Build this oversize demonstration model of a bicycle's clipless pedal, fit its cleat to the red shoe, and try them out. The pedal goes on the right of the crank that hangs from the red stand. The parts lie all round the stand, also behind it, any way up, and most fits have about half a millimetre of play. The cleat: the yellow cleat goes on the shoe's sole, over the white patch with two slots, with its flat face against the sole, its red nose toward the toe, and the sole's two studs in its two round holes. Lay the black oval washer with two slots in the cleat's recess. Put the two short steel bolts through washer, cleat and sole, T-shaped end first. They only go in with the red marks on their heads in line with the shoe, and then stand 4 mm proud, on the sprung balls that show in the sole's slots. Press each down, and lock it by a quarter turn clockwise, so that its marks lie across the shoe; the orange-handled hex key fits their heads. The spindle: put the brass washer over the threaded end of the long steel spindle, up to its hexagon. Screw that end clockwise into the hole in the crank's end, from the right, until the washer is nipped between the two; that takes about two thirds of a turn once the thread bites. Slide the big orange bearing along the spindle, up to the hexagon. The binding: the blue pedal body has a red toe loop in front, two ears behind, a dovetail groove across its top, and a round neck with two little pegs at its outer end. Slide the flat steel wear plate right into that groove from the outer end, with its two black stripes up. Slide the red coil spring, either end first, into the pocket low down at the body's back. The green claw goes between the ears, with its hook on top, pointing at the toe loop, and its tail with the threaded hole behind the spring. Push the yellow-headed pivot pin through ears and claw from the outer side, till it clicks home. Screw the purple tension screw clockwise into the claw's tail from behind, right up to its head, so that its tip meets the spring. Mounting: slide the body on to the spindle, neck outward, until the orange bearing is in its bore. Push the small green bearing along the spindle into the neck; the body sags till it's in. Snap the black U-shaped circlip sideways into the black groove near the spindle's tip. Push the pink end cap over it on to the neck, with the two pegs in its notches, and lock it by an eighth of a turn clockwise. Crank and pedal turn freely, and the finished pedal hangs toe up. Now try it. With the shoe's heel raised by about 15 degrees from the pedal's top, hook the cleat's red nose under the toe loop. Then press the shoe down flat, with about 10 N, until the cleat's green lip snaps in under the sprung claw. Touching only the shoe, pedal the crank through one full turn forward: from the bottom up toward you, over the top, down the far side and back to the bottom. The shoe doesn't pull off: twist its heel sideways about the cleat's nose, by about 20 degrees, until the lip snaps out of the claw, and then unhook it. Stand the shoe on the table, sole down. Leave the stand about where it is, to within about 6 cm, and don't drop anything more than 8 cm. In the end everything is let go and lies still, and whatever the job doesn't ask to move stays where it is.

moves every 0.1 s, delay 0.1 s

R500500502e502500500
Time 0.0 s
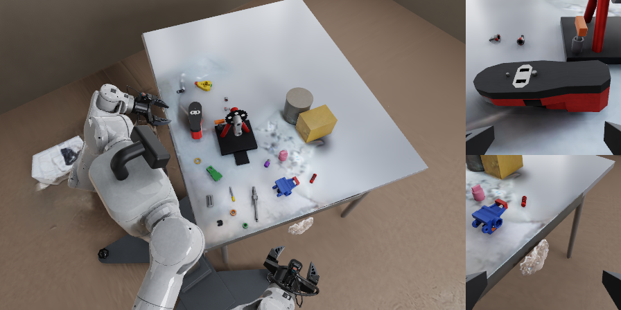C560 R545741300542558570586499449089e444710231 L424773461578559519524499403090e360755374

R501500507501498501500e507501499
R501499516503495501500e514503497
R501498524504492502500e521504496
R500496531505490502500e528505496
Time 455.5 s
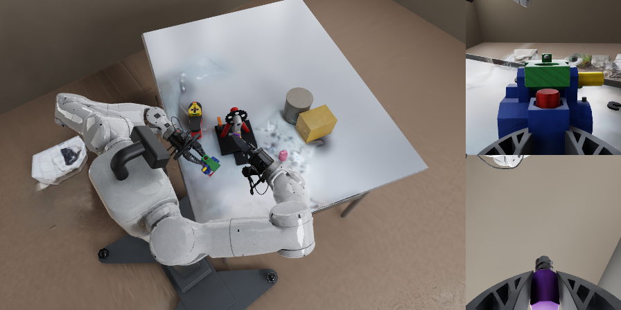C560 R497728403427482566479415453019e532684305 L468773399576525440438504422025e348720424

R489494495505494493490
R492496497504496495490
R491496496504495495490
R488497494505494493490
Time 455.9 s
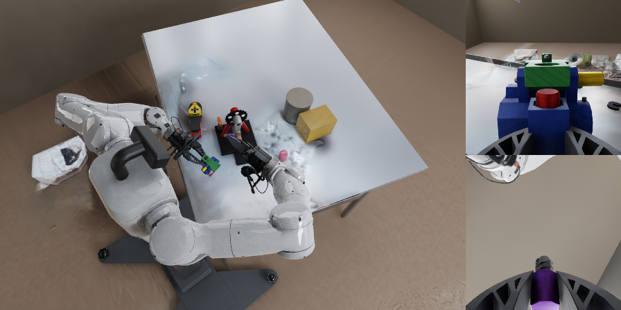C560 R493726401421484559475420446019e532684304 L468773399576525440438504422025e348720424

R487496494505493492490e500500498
R490497496504495494490e501503495
R492498496504496495490
R489500493505494493490
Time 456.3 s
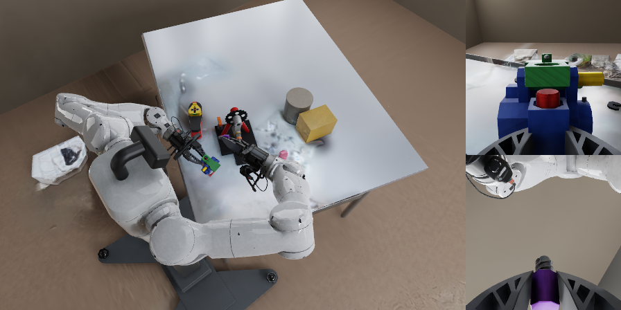C560 R488725399415489551473426438019e532684304 L468773399576525440438504422025e348720424

R487499493506493492490
R491498496504495494490
R491499495503495494490
R488500493505493492490e500501498
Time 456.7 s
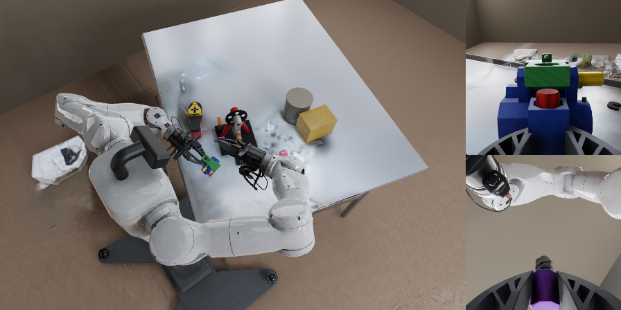C560 R484725397410494544471433432019e532683305 L468773399576525440438504422025e348720424

R486501492506492492490e500501499
R488501493506493492490
R487502492506493491490
R488501494506493492490
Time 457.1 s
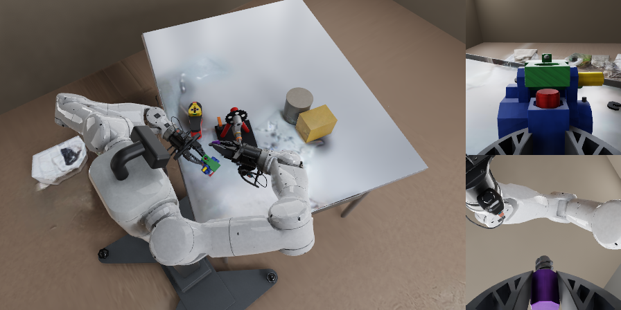C560 R479726393406502534471443423019e532682306 L468773399576525440438504422025e348720424

R489504494507492491490
R488505493508491489490
R492503496505494491490
R492504496505493491490
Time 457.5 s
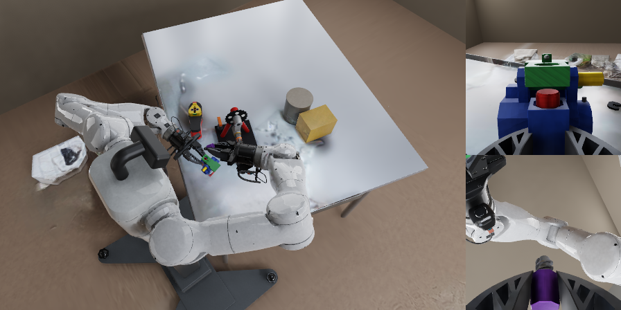C560 R475728391404512524473455415019e531679308 L468773399576525440438504422025e348720424

R490507494507491489490e498496505
R492504496506493492490e499498503
R493504497506493492490
R491509496507490489490
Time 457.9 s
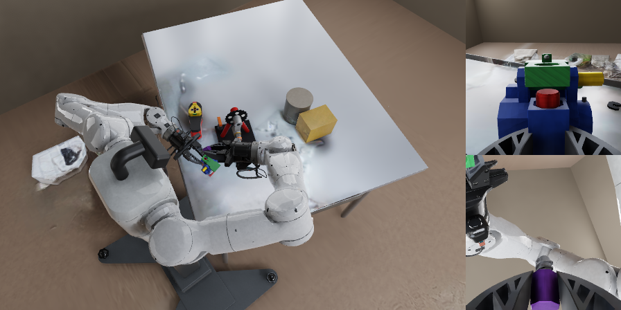C560 R472730389404521516477464410019e530677310 L468773399576525440438504422025e348720424

R492509498509489487490
R494510499509489487490
R495511500508489487490
R495512501508489487490
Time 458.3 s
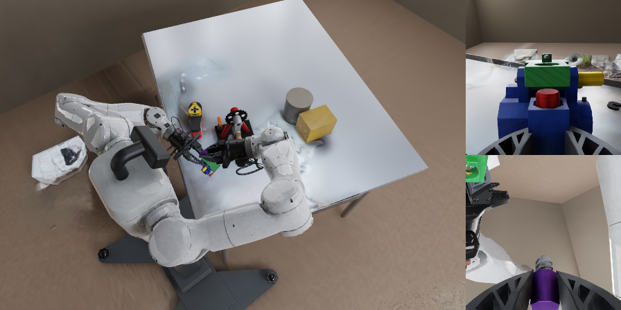C560 R469735387408539503488480403019e528674316 L468773399576525440438504422025e348720424

R496511502508488487490
R497511503508488488490
R498511505508487488490
R499511505507487488490e485485521
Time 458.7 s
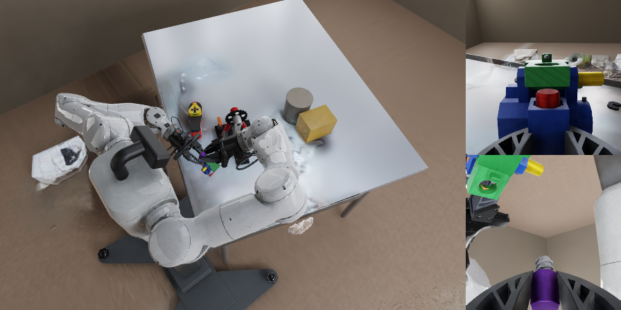C560 R467740388416555493503492400019e524670322 L468773399576525440438504422025e348720424

R500506504504493492490e488487514
R501507503503494492490
R502509504505491491490
R500506505504492493490
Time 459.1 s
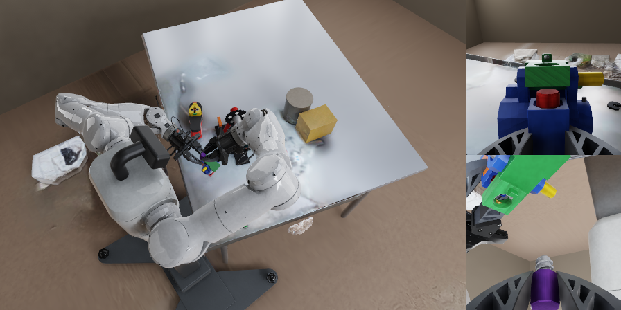C560 R467744389426565487516498401019e520666328 L468773399576525440438504422025e348720424

R501506505503493493490
R502507505504492492490
R501505505504492492490e486489513
R500503504503495495490e488490510
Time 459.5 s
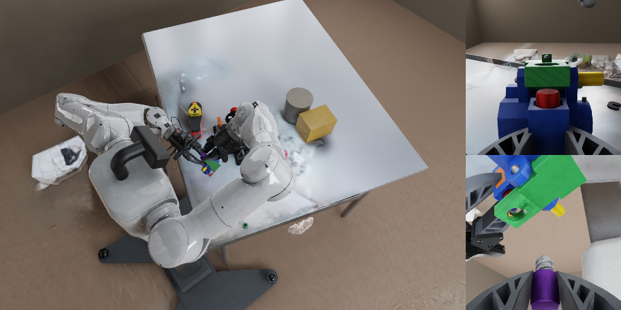C560 R467746391434573482527501404019e516664333 L468773399576525440438504422025e348720424

R502504504502495495490
R503505504502495495490
R502504504502495495490
R502503504502495495490
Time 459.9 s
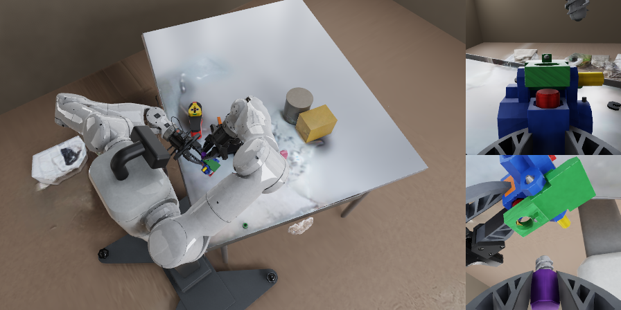C560 R467748392440578480534502406019e513662336 L468773399576525440438504422025e348720424

R501502504502495496490
R501501503502496497490
R502502503501497497490e490493506
R502502503501497496490e489493506
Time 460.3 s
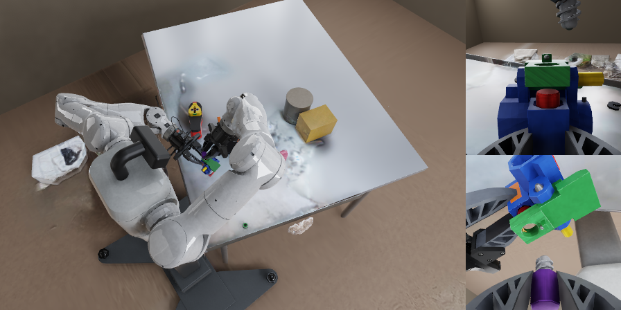C560 R468749394446581478541503409019e510661339 L468773399576525440438504422025e348720424

R502503503501497496490
R502502503502497497490
R501502503502497497490
R501502503502497497490
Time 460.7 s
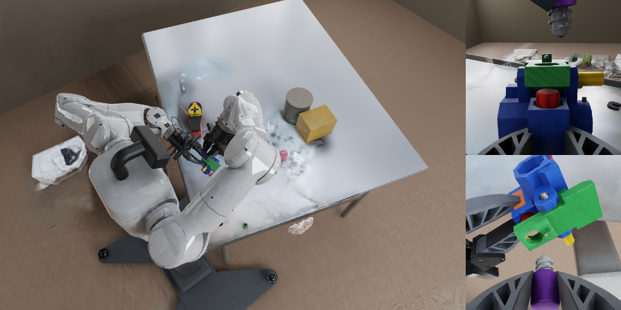C560 R468750395451584477545502411019e507660341 L468773399576525440438504422025e348720424

R501502503502496497490
R501501503501497497490e491494505
R501501503501497497490e490494505
R502502503501497497490
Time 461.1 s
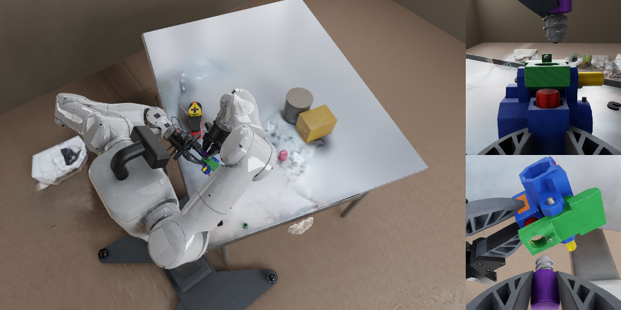C560 R468751395454586476549502413019e505659342 L468773399576525440438504422025e348720424

R502502503501497497490
R502501502501499498490
hold
hold
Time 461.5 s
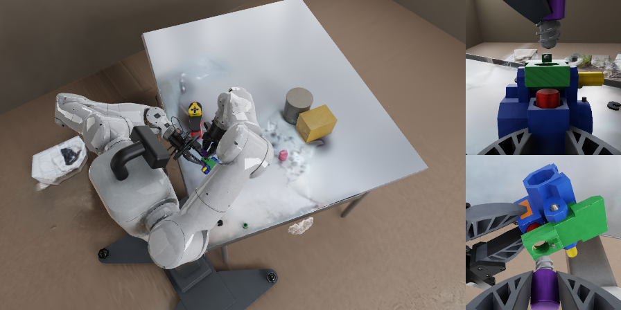C560 R468752396458588476552502415019e503658344 L468773399576525440438504422025e348720424

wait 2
R500501500
R499502501
R499502502
R499502502
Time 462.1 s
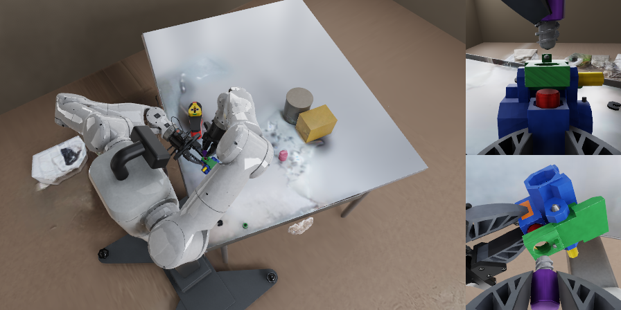C560 R468752397458588476552502415019e503658344 L468773399576525440438504422025e348720424

R498503502
R498503502
R498503502
R498502502
